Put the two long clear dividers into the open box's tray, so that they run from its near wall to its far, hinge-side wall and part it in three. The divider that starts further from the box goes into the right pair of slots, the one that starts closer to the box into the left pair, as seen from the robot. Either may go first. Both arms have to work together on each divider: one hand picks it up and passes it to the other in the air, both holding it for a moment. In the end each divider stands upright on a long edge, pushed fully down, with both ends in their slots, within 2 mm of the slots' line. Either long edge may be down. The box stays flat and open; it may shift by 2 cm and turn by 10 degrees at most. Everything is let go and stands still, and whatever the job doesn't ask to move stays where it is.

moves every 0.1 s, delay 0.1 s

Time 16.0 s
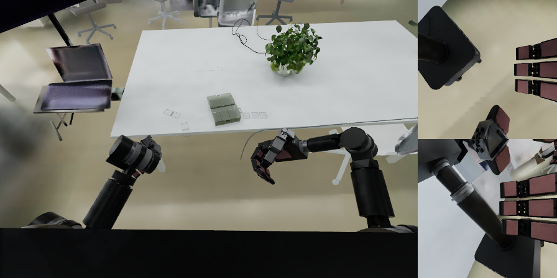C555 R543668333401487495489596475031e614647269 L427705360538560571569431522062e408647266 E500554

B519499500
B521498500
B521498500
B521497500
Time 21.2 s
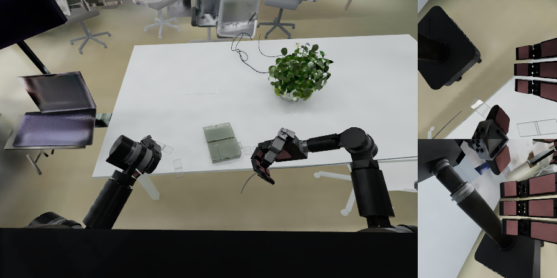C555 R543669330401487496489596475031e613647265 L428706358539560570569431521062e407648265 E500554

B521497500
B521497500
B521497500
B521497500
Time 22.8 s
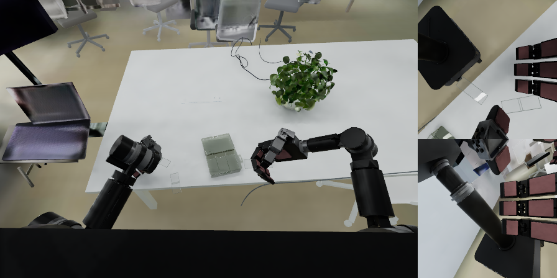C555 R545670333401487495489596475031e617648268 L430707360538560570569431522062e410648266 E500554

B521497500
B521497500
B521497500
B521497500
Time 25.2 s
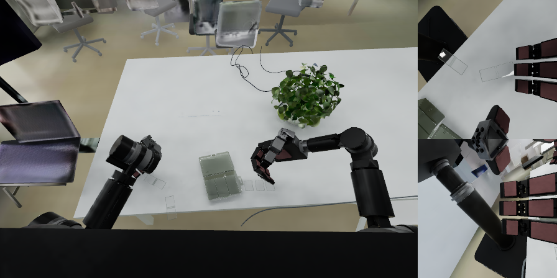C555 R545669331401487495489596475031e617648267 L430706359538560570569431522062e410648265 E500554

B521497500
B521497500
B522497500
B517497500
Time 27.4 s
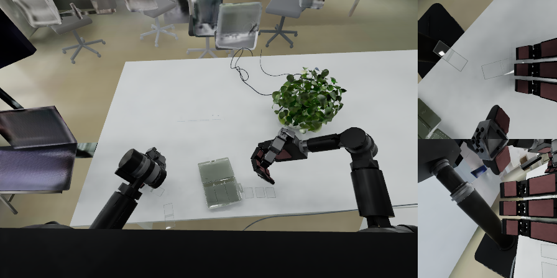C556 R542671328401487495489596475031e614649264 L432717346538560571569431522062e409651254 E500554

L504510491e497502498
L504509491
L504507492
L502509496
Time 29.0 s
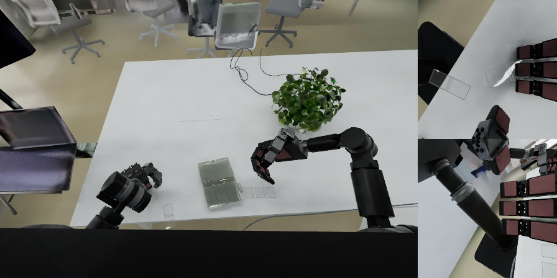C556 R542671328401487495489596475031e614649264 L427723333552560561572431507062e393656240 E500554

L493501491500506500500
L493502491499506500500
L491501489500507500500
L490501489500507500500
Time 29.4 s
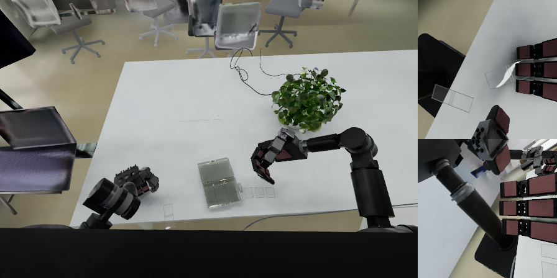C556 R542671328401487495489596475031e614649264 L424723329559560554572431499062e385657235 E500554

L490501489499507500500
L491501490500506500500
L492501490500507500500
L491501490500508500500
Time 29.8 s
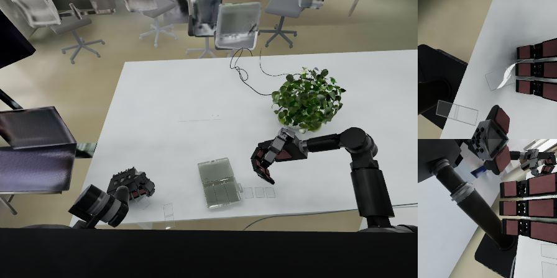C556 R542671328401487495489596475031e614649264 L420723324564560548571430491062e376657231 E500554

L490501490500507501500
L490501489500507501500
L491501490500507500500
L489501489500507500500
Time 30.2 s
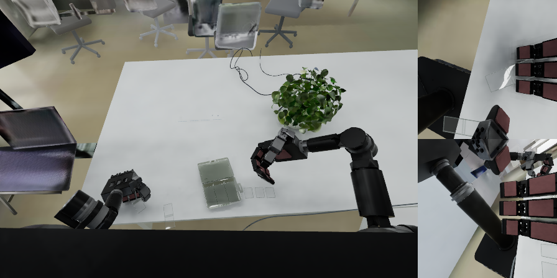C556 R542671328401487495489596475031e614649264 L416723320569560540570431483062e366655227 E500554

L489501489500507500500
L490501489499507500500
L490501490500507500500
L490501490500507500500
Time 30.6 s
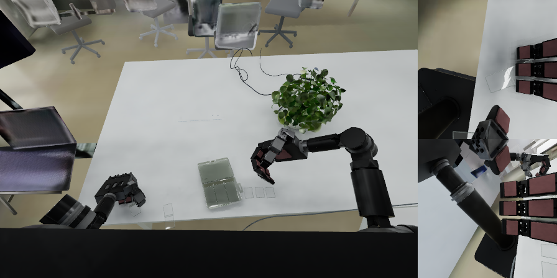C556 R542671328401487495489596475031e614649264 L412723316574560532567430475062e356652224 E500554

L489501489500507501500
L489501490500507501500
L490500489500507500500
L490500489500507500500
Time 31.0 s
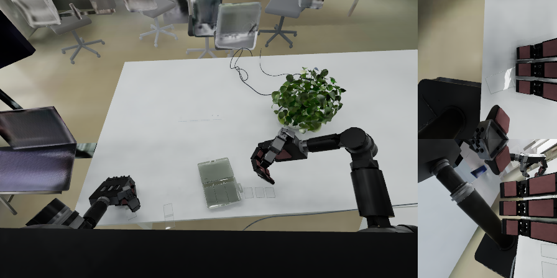C556 R542671328401487495489596475031e614649264 L408723311576560523564431467062e347648222 E500554

L490501490499507500500
L489501490500507500500
L490501490500507500500
L490501489500507501500
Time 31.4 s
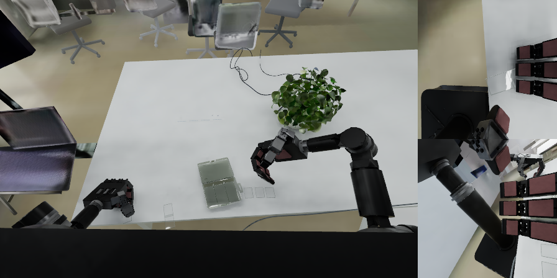C556 R542671328401487495489596475031e614649264 L404723307579560514560431460062e338643221 E500554

L489501490500507501500
L490501490500507500500
L490500490500507500500
L490500489499507500500
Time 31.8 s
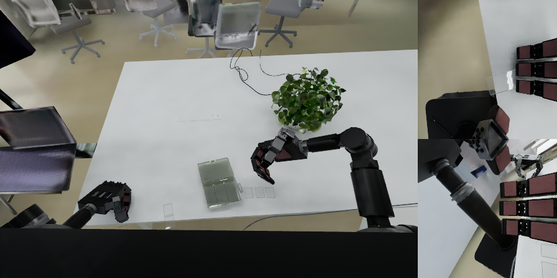C556 R542671328401487495489596475031e614649264 L400723302580560506556431454062e330638220 E500554

L489501490500507500500
L489501490500508500500
L490501490500507500500
L490501492500503501500
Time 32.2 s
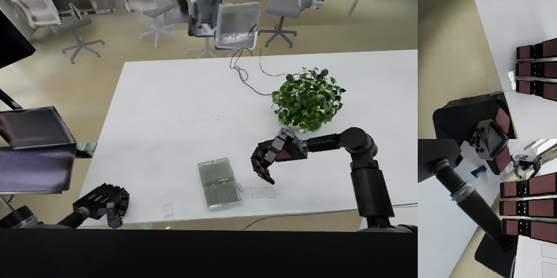C556 R542671328401487495489596475031e614649264 L396723298580560496549431448062e322631220 E500554

L490501492
L495494496
L498488499
L500487500
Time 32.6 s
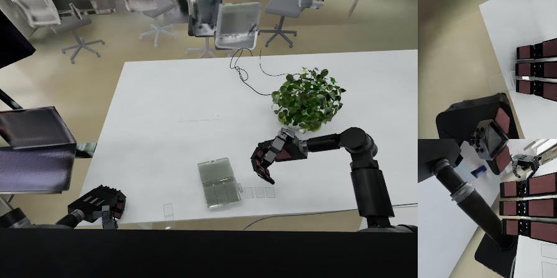C556 R542671328401487495489596475031e614649264 L393722295579561495549431447062e319628219 E500554

L500488500
L498494499504495504500
L497501498507489508500
L500504494507488509500
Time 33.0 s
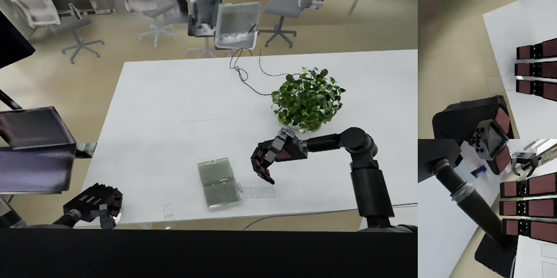C556 R542671328401487495489596475031e614649264 L392718296576564502556436447062e322629215 E500554

L500503495507488509500
L499503494507488509500
L500503495507488509500
L500504494506488509500
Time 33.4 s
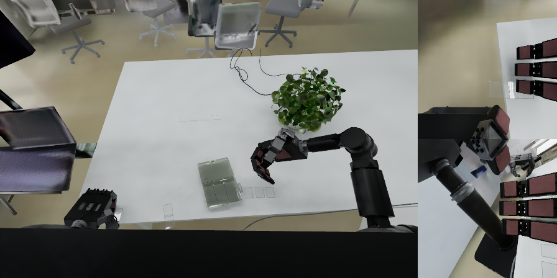C556 R542671328401487495489596475031e614649264 L390719294564573524574451453062e338638203 E500554

L499504495507488509500
L500504495507488509500
L501504495507488509500
L500503496507488509500
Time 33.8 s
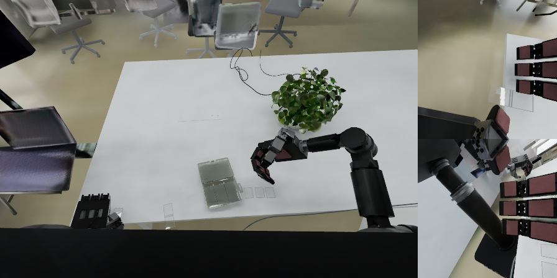C556 R542671328401487495489596475031e614649264 L389720293546577544588468465062e356644196 E500554

L500503496506489508500
L501502499504494505500
L501503499504494505500
L498502498505491506500
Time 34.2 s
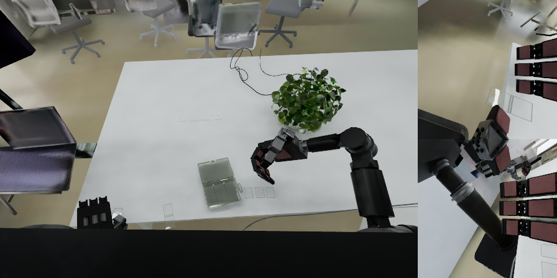C556 R542671328401487495489596475031e614649264 L388721292530577556595481476062e370648195 E500554

L500502498504493506500
L500502499504494505500
L500502499504493505500
L500502499504494505500
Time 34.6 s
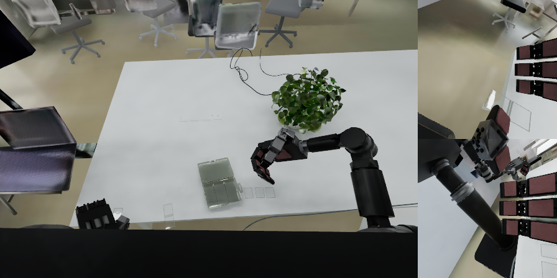C556 R542671328401487495489596475031e614649264 L387722291516575564599491486062e379651198 E500554

L500501499503495504500
L499501499503495504500
L500502499503495504500
L500502499503495504500
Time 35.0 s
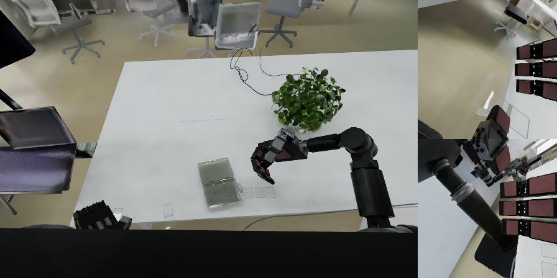C556 R542671328401487495489596475031e614649264 L386723290505572569600498494062e387652202 E500554

L499501500503495504500
L500501500502496504500
L500501499503496504500
L499501499503495504500
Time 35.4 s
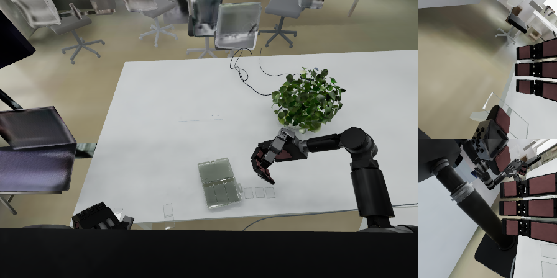C556 R542671328401487495489596475031e614649264 L386723289496569573600504502062e394654207 E500554

L500502500503494504500
L500502500503494504500
L500501500502496503500
hold
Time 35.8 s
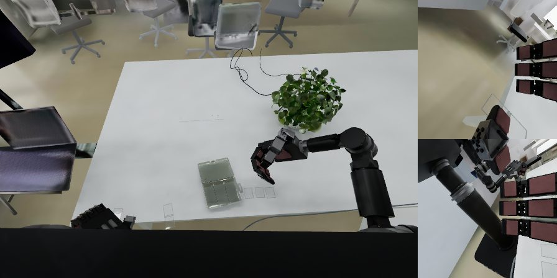C556 R542671328401487495489596475031e614649264 L385724289485565575599510511062e400654213 E500554

hold
hold
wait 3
L502503499
L504506498
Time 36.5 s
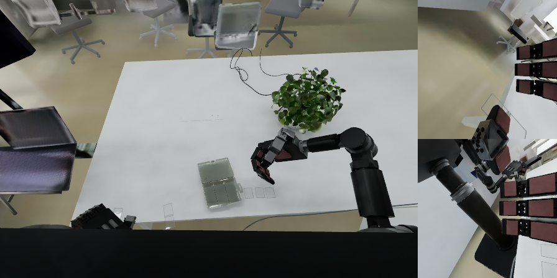C556 R542671328401487495489596475031e614649264 L385724289485564575599510512062e402654214 E500554

L505506497
L504505498500501500500
L503505498
L503505498
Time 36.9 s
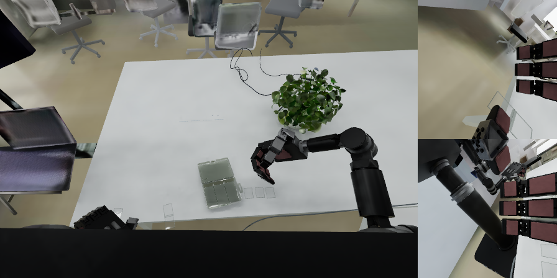C556 R542671328401487495489596475031e614649264 L387726288485564575599510511062e404654215 E500554

L503504499
L503503499
L502502499
L501503500
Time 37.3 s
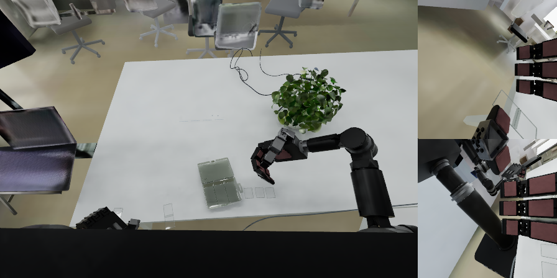C556 R542671328401487495489596475031e614649264 L388728287485564575599510511062e406654217 E500554

L500504500
L500503500
L500503500
L500503500
